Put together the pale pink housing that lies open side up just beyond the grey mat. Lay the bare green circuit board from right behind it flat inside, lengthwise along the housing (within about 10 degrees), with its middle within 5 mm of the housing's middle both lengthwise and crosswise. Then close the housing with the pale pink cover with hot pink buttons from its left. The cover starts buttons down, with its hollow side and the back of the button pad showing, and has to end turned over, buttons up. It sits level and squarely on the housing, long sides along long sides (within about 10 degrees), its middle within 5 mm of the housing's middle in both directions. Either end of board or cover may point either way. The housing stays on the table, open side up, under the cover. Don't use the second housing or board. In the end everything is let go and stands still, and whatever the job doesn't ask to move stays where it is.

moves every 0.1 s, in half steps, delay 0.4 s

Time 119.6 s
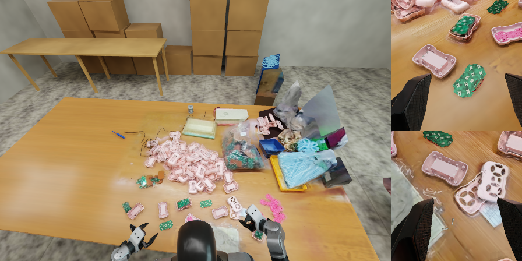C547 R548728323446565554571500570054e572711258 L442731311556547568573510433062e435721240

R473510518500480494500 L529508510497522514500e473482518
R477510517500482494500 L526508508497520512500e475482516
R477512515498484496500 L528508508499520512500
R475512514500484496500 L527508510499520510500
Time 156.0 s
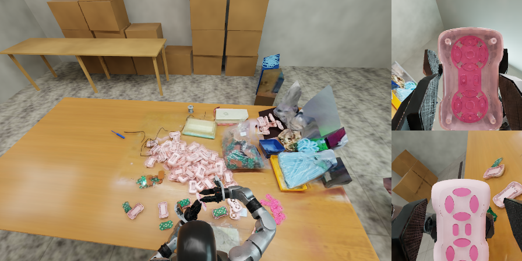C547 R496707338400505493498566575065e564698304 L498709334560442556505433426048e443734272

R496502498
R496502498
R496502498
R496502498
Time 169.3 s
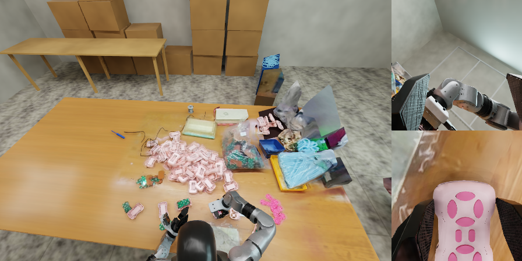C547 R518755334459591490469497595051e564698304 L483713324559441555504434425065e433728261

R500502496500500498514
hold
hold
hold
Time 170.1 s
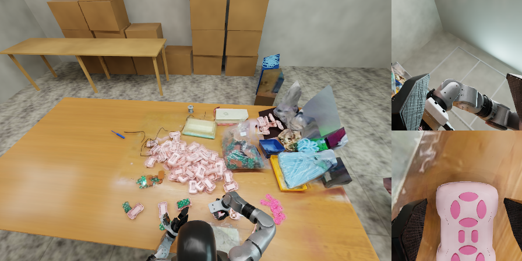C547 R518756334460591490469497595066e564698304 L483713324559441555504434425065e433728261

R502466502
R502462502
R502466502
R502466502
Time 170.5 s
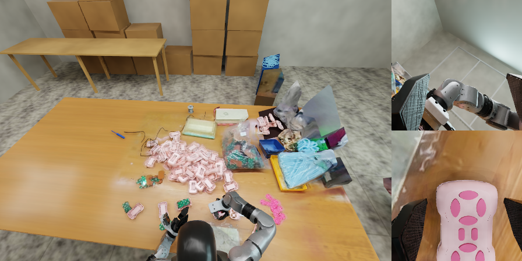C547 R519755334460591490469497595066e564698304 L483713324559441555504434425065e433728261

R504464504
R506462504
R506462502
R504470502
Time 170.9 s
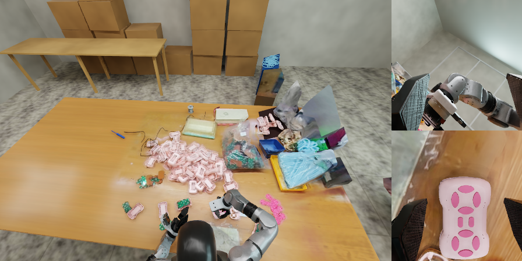C547 R520750334461591490469497595066e565695303 L483713324559441555504434425065e433728261

R504472502
R504472504
R504478504
R500486502
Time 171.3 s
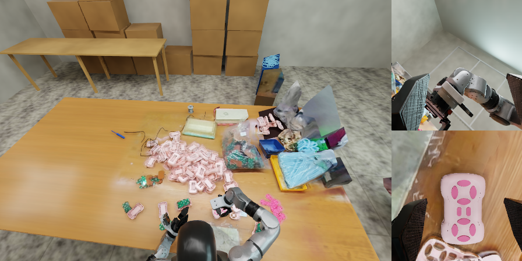C547 R521744334461591490469497595066e566692303 L483713324559441555504434425065e433728261

R500492502
R498494502
R498494504
R498494504
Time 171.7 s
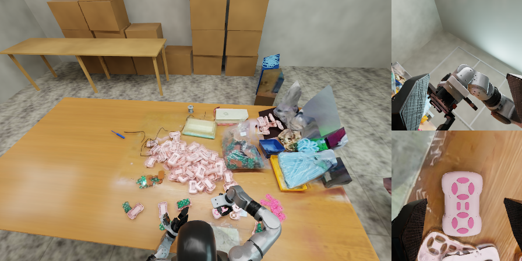C547 R522741334461591490469497595066e566690302 L483713324559441555504434425065e433728261

R498494504
R498494504
R498494504
R498496502
R498496502
R500496502
R500496502
R500496502
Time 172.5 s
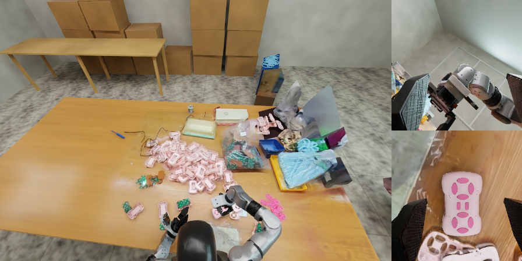C547 R522741334460591490469497595066e566690302 L483713324559441555504434425065e433728261

hold
hold
hold
hold
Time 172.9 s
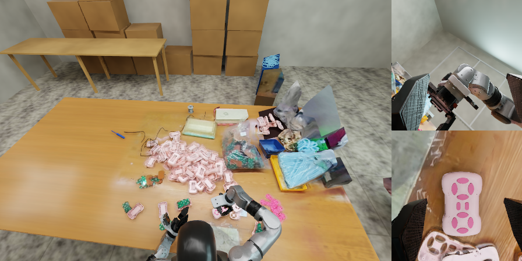C547 R521741334460591490469497595066e566690302 L483713324559441555504434425065e433728261

hold
hold
hold
hold
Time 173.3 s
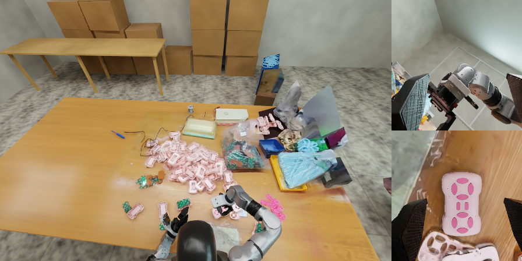C547 R521740335460591490469497595066e566690302 L483713324559441555504434425065e433728261

hold
hold
hold
hold
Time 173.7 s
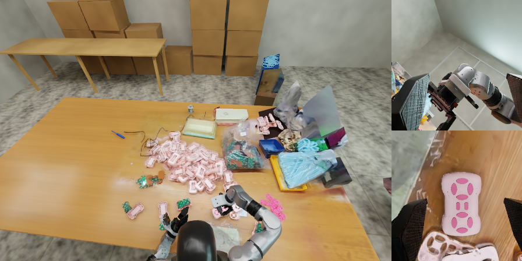C547 R521740335460591490469497595066e566690302 L483713324559441555504434425065e433728261

done
